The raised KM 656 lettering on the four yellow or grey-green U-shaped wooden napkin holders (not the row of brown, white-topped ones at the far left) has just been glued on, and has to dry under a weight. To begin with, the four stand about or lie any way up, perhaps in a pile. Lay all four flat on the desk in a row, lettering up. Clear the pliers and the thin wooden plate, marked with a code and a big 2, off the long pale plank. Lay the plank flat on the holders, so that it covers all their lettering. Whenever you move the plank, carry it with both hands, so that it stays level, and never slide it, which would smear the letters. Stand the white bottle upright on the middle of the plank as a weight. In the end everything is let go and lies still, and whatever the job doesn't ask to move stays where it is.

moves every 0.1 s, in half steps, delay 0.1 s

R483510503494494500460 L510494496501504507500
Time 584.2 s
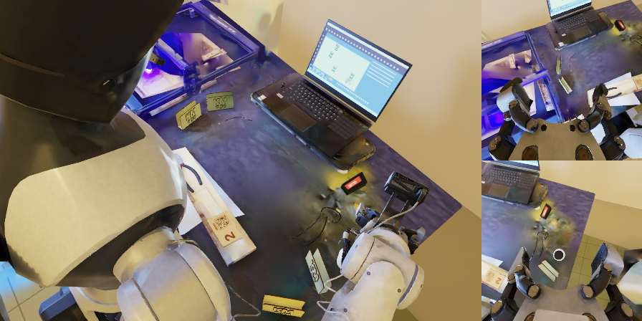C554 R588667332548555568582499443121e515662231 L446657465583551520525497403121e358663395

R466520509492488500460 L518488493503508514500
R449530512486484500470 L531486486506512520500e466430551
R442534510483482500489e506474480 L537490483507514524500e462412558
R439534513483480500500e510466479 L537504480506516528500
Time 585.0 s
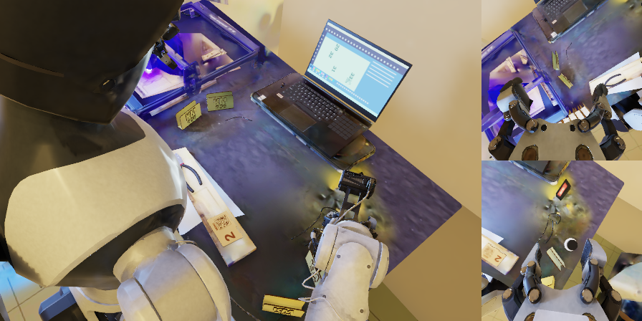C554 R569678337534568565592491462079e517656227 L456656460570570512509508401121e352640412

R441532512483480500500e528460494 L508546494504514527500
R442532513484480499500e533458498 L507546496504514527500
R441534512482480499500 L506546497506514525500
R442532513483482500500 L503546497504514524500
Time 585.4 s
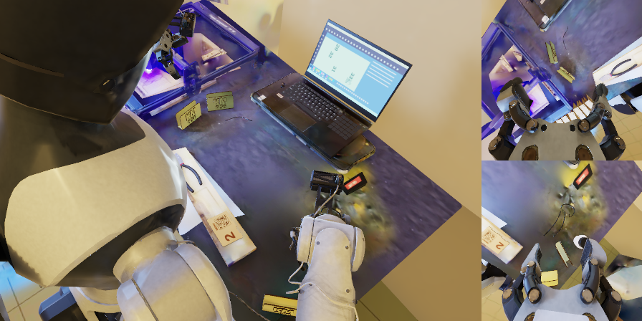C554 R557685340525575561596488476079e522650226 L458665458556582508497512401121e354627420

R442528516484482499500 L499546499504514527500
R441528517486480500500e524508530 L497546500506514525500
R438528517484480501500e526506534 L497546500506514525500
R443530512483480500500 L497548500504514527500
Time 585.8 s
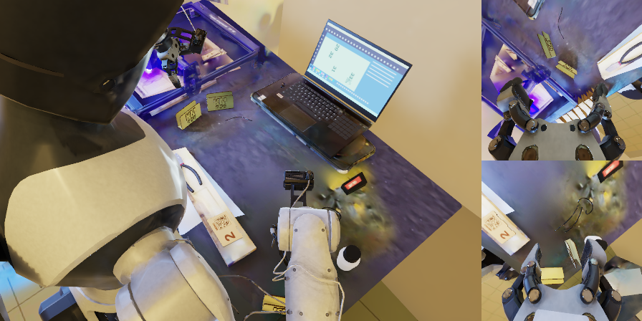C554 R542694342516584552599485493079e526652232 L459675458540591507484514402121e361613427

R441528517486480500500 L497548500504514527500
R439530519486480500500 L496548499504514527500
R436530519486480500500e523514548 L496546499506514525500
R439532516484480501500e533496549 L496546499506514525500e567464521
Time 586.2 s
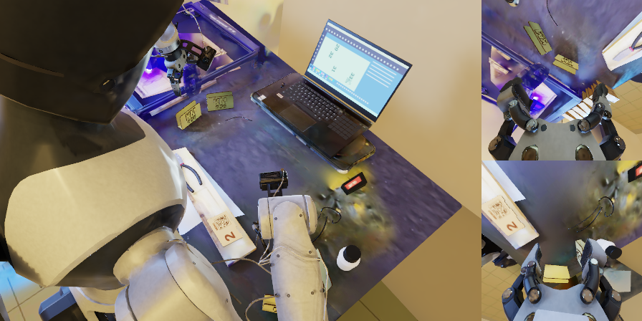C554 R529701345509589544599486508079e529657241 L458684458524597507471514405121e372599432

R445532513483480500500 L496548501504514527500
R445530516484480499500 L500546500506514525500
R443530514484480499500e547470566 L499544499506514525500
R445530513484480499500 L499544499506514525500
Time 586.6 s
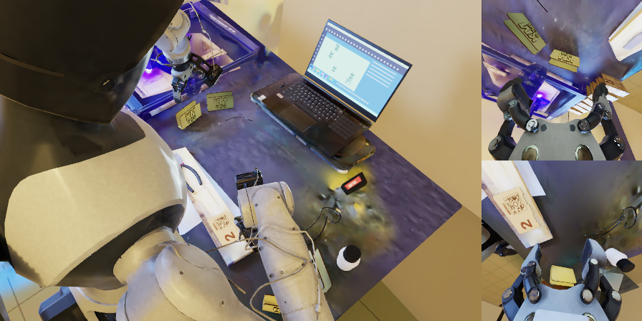C554 R516709347503594534597488523079e536656253 L457694458507599509459511409121e386593436

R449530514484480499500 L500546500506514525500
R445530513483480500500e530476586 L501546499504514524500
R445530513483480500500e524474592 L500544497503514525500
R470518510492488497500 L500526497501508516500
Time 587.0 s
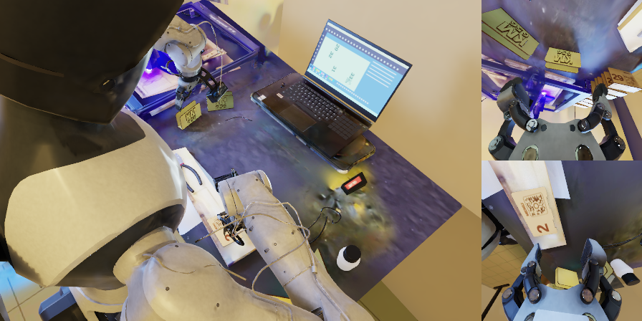C554 R504716349499597522592493537079e543652268 L457702458490599513449506414121e402591438

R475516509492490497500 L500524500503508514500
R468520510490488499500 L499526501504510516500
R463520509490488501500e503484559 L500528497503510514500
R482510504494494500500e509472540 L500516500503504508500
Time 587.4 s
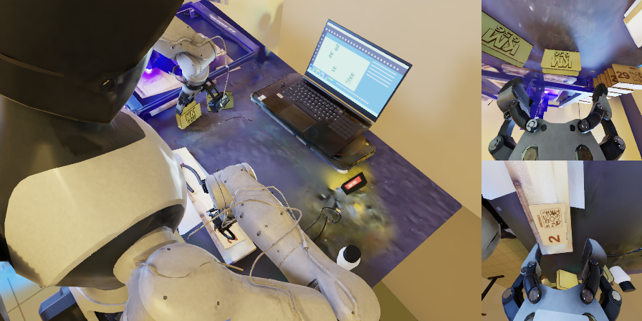C554 R496720350497599515589495546079e544650279 L456708458480597516443502418121e412593438

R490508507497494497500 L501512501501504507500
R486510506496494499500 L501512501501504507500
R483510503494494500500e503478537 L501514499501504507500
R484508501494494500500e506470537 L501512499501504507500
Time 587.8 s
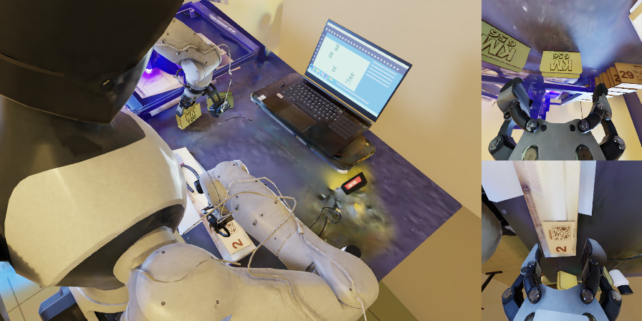C554 R493722351497599512587497549079e544648286 L456711458476595518441500420121e417594438

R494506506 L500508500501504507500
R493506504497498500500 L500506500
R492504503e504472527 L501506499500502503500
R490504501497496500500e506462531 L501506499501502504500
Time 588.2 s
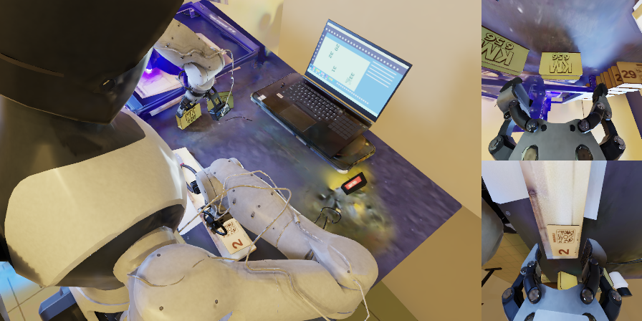C554 R490724351496600509586499551079e545644291 L456712458472594520439499421121e420596437

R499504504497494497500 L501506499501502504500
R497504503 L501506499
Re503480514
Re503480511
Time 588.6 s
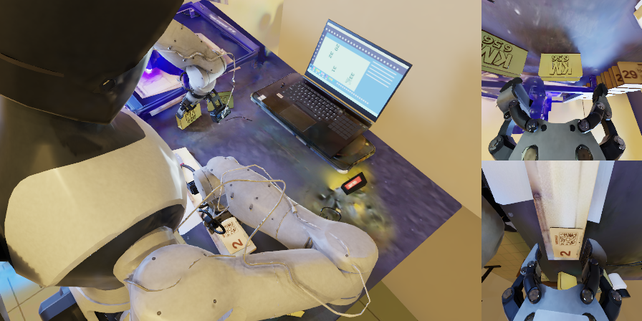C554 R489725351496600507585499553079e545640295 L456713458471593520438498421121e422596437

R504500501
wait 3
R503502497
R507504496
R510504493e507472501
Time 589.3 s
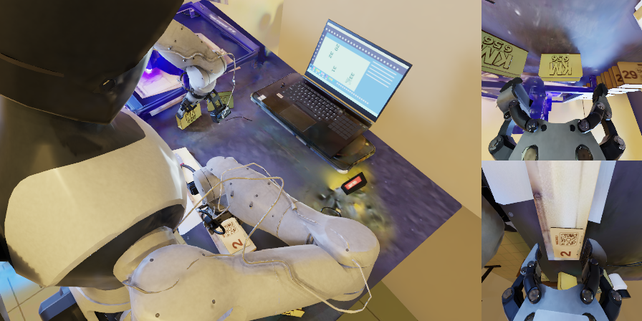C554 R489725351496600507585499553079e545638297 L456713458471593521438498421121e422597437

R507502493e507464510
R511502494
R510504493
R510504490
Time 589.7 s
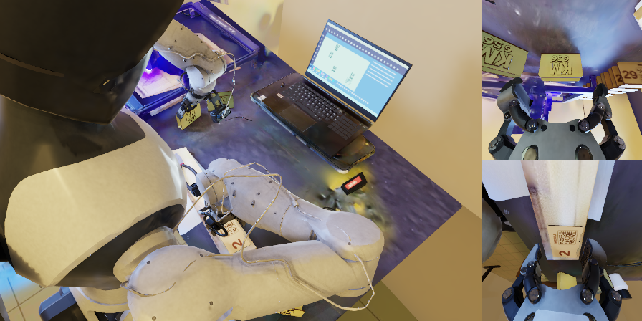C554 R490726350497600508585499553079e546634297 L456713458471593521438498421121e422597437

R507502493e504476504
R506502494e503472506
R510502493
R510504490
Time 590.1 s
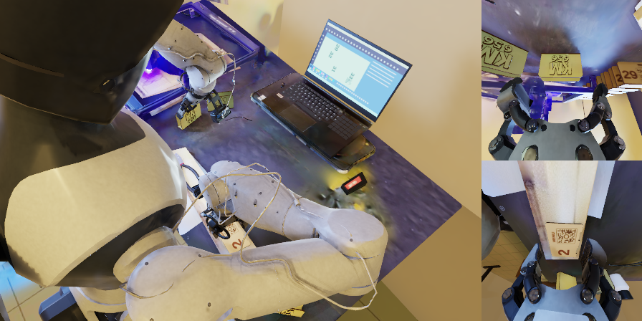C554 R492726349496600508585499553079e547631297 L456713458471593521438498421121e422597437

R507504493
R508504494
R510504493e503484497
R510504490e504482496
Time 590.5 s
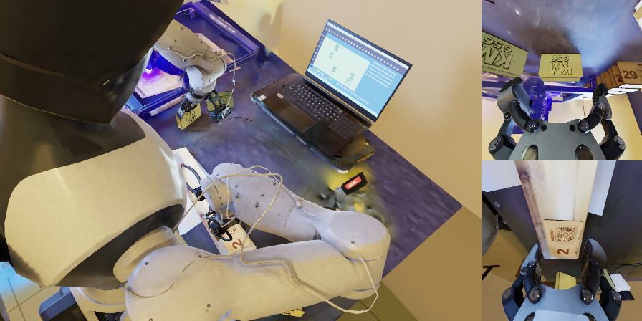C554 R493727348497600507585499553079e548630296 L456713458471593521438498421121e422597437

R507502493
R506504494
R507508493
R507510493
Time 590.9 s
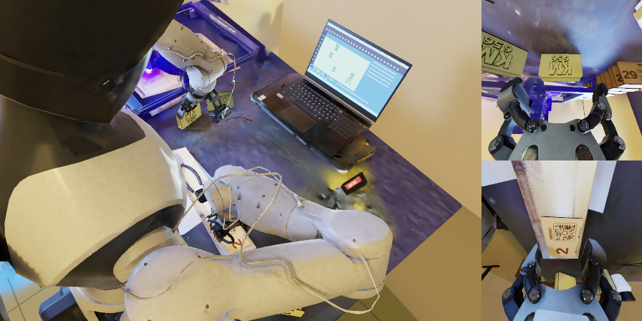C554 R495728347497600507584499553079e548628295 L456713458471593521438498421121e422597437

R504510496
R503512497
R503512497
R500512497
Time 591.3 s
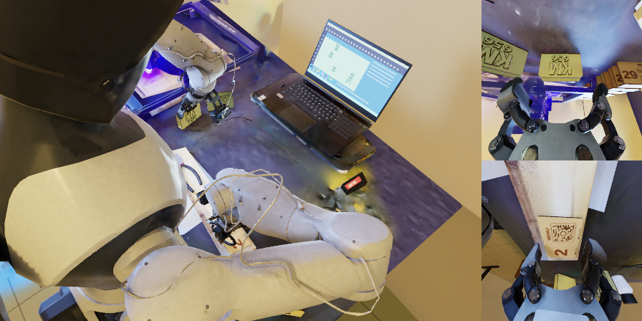C554 R495730346497600508585499553079e548629295 L456713458471593521438498421121e422597437

R500512497
R499512499
R499514499
R500500500
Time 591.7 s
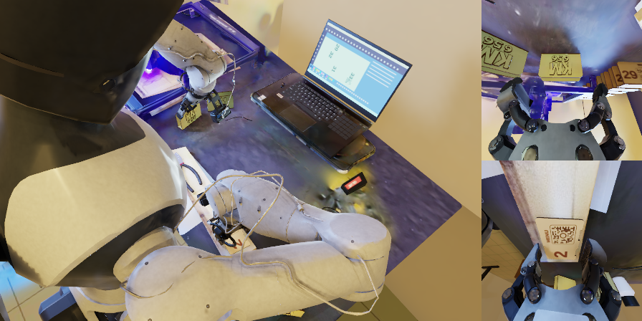C554 R496731346497600507585499553079e548630295 L456713458471593521438498421121e422597437

hold
hold
R501498499
R501496499
R501494499
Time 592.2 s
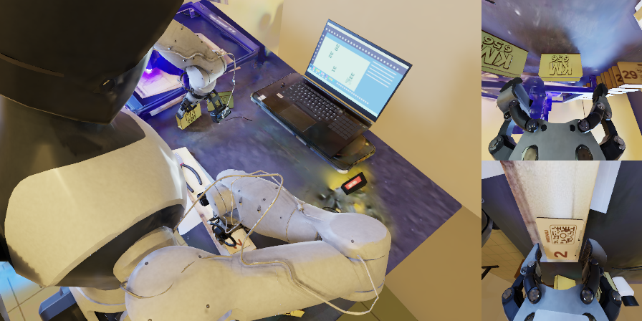C554 R496731346497600507584499554079e548630295 L456713458471593521438498421121e422597437

R500496497
hold
hold
hold
R501498499500500500468 L494514506499502501500
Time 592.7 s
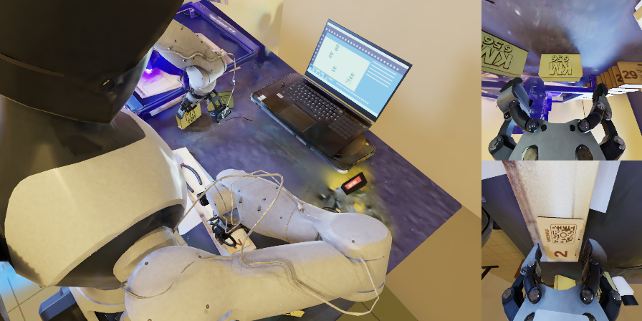C554 R495731346497600508584499554079e548629295 L456713458471593521438498421121e422597437

R501496499500500500468 L489528511
R501496499500500500479 L483542514
R500498500500500500486 L480548514
R500500500500500500486 L482542513
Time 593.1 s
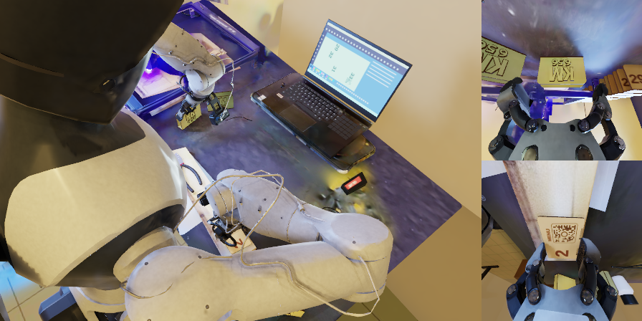C554 R496730346497600508584499554061e548629294 L454719460471593520437497422121e423600437

R500500500500500500486 L484534510
R500490500 L492520506
R500482500 L496508501e517494494
R500460503 L499502501500502500478e518490493
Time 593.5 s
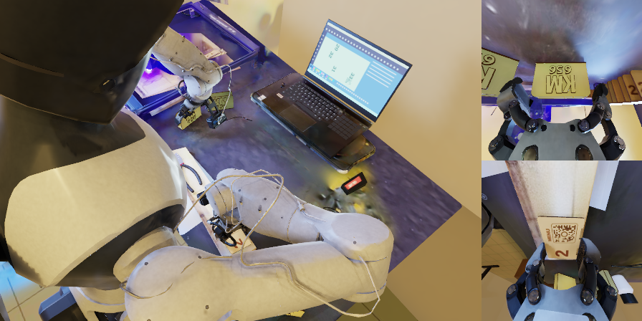C554 R496729346497600507584499554061e548628294 L452725462470593520438497422121e424604438

R501446501 L497500506501502501478
R501462504 L497500503501500501486
R501486504 L499494501500500500487
L499486501500500500487
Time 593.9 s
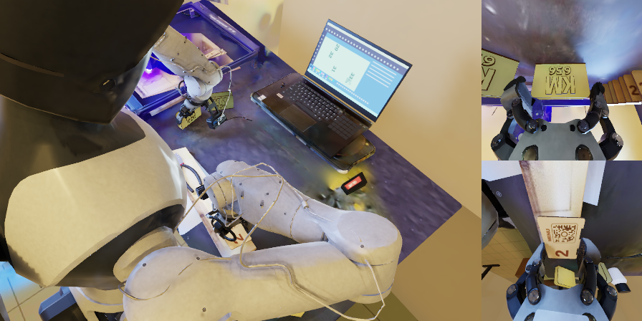C554 R496722346497600508584499554061e549625293 L452725462470593520437497422112e426602437

Re499484510 L499474501500500500487
Re499482510 L497468500
L497470500e496474496
L499476501e499478496
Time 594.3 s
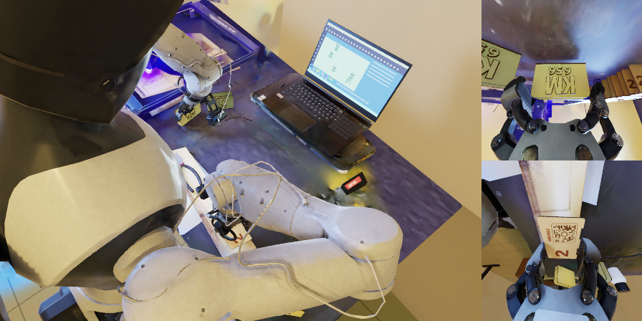C554 R496721346497600508584499553061e549623294 L452720462470593521437497422112e424599437

L499480501
L500484500
L497488500
L497490500
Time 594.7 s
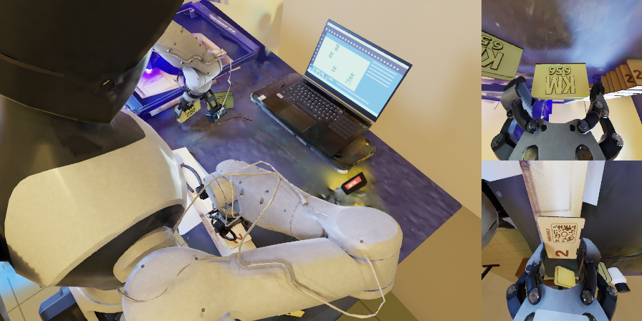C554 R496721346497600508584499554061e549623294 L452717462470593521437497422112e424596436

L497490500
Re499488507 L497490500
Re499488507 L496490501
L494494500
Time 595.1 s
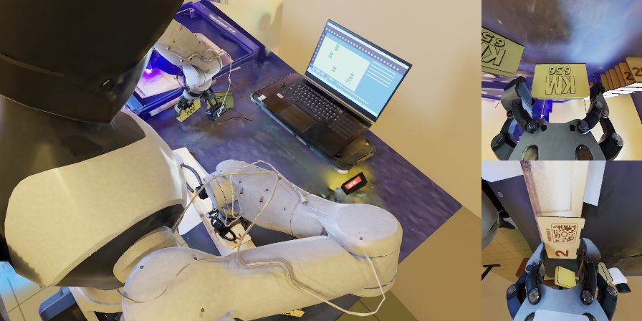C554 R495721346496600508585499553061e549621294 L453715462470593521437497422112e423595436

L497498500
hold
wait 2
R517504489500508500490
R532506479500516500490
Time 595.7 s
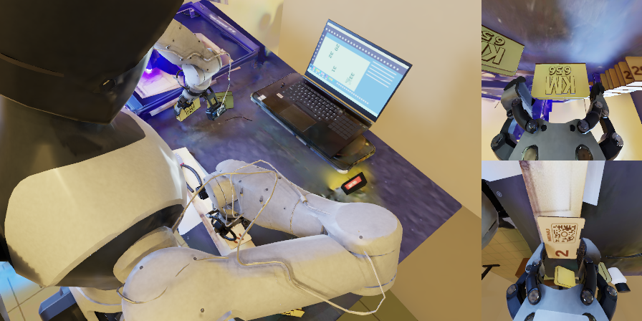C554 R496722346497600508585499553061e549621293 L452714462470593521437497422112e423594436

R549508467499522499490
R556508466500526500490
R559510463500528500490
R559510463500528500490
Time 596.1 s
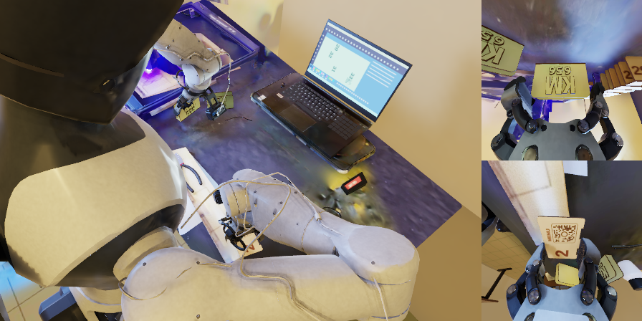C554 R506723340498600508592499538061e551620283 L452714462470593520437497422112e423594436

R558510464500526500490
R559508463500526500490e497512426
R559510463499526499490e494514426
R558510462499528501490
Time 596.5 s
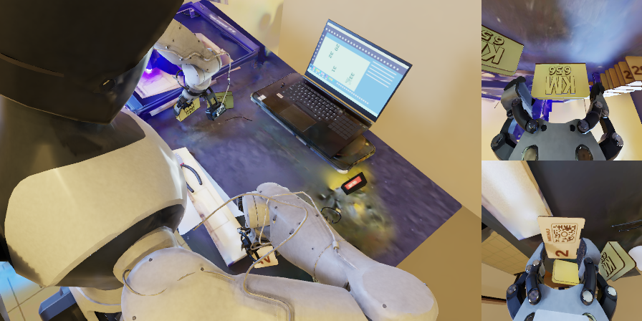C554 R517725333499600508597499523061e551621270 L452714462470593520437497422112e423594436

R554520466500524500490
R549528470500522500490
R527540479499512501490
R508548491
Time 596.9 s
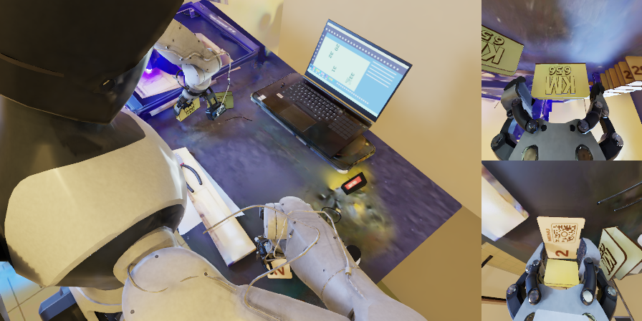C554 R529729327501600508600499506061e550623259 L452714462470593520437497422112e423594436

R499534496
R497514497
R499504499500498500516
R499500499500498500516
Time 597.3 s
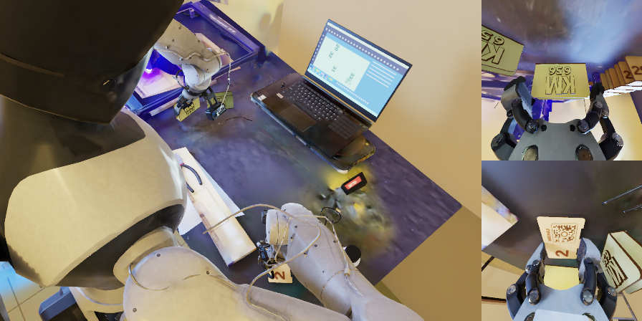C554 R530735326500600507600499504061e550625260 L452714462470593520437497422112e423594436

R499474496506500500540
R499446496510502499540
R501432493523504497534
R503426492537504497516e444494369
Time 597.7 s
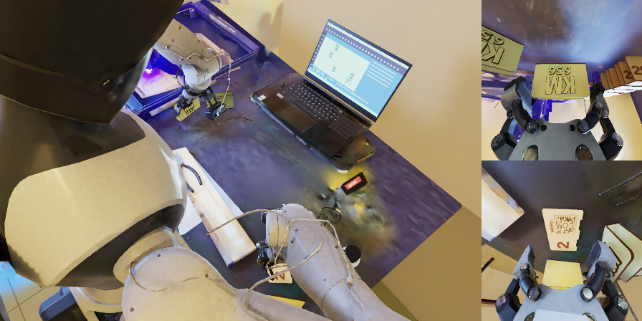C554 R530728325501599513600498503109e547623252 L452714462470593520437497422112e423594436

R503426489538506498506e423502356
R506424491538508498500
R516444496538506498500
R525460497538508498500
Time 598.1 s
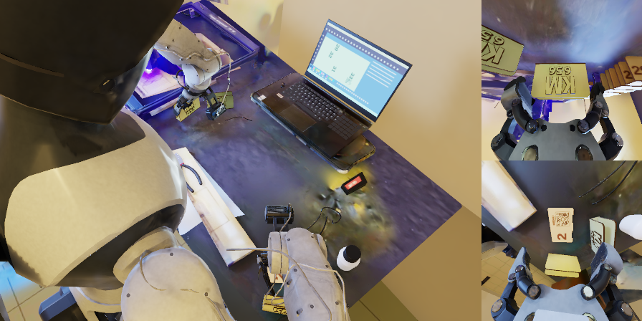C554 R530714325503593536600497500119e535622229 L452714462470593520437497422112e423594436

R515480467537508497500
R500494441534508497500
R487504425533510501500
R487504425534508500500
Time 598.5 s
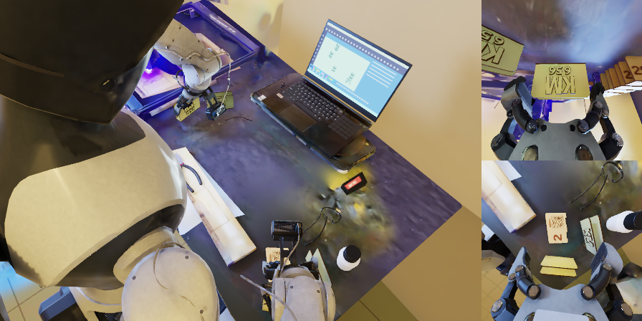C554 R534707321507579561600495496119e511623210 L452714462470593520437497422112e423594436

R487508422533510501500
R487508422530510501500e404464486
R488512424531508500500e431470496
R487518422531508500500
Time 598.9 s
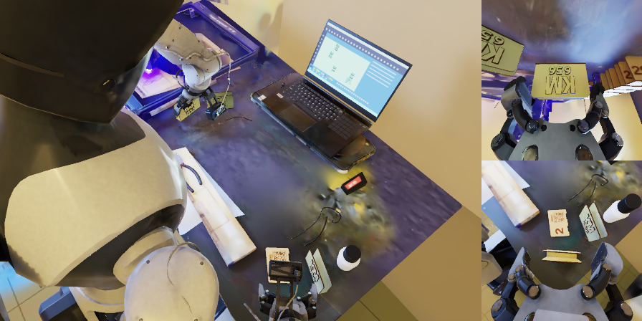C554 R531704306511557582599495491119e484618203 L452714462470593520437497422112e423594436

R491518449516506501500
R494524460514504503500
R494520466523502500500
R494530460518504501500
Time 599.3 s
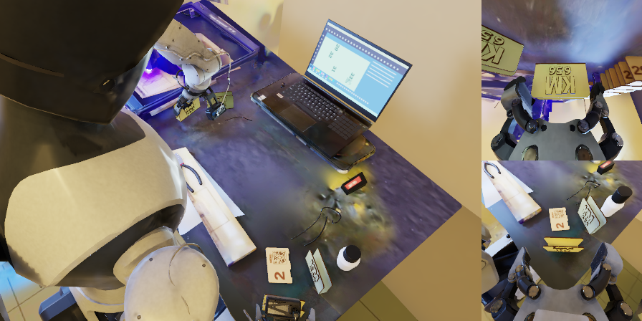C554 R530706296513542590599497487119e478618203 L452714462470593520437497422112e423594436

R497518480510502501500
R500518489508502500500
R500518494511502497500
R500522492508502500500
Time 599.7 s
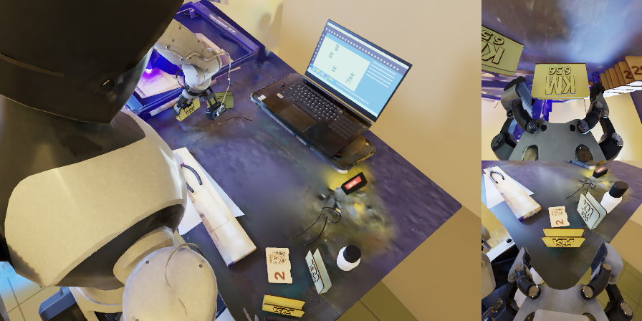C554 R529710292515533593599498484119e479621203 L452714462470593520437497422112e423594436

R500516494508500500500
R500514494507500499500
R499514496506500500500
R499512496506500500500e516510501
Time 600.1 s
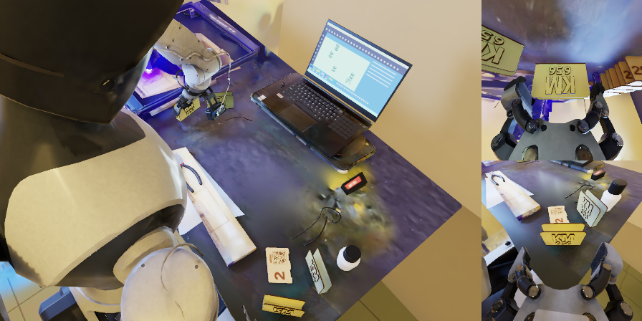C554 R529713290516528595599498484119e481625204 L452714462470593520437497422112e423594436

R500512497506500500500
R499512496506500500500
R500506497
hold
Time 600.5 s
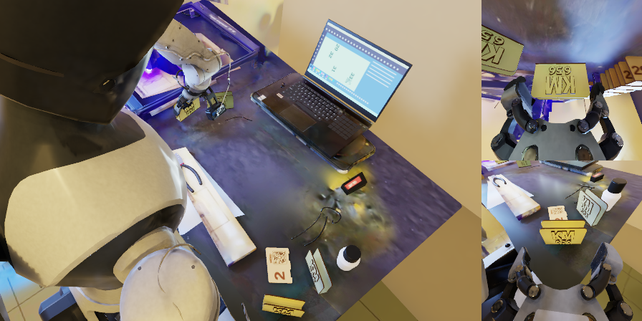C554 R529714289517524596599499483119e483628204 L452714462470593520437497422112e423594436

hold
hold
R506506517 L513500484491502494490
R510510535 L527502467484504487490
R512512551 L542502455479504479490
